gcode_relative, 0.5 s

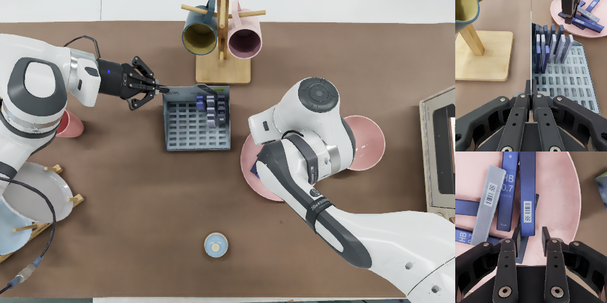R 565 -120 27, -9 10 -99, 50 87 4, 31. L 683 157 130, 1 -77 -63, -100 -1 0, 3. Camera 439 -1 854, 12 0 -99, -1 -100 0

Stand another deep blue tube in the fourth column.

T1 G91 G1 X0.1 Y0.1 Z0.5 A0.0 B0.0 C0.0 S30.6
T2 G91 G1 X0.0 Y0.0 Z0.0 A0.0 B0.0 C0.0 S0.1
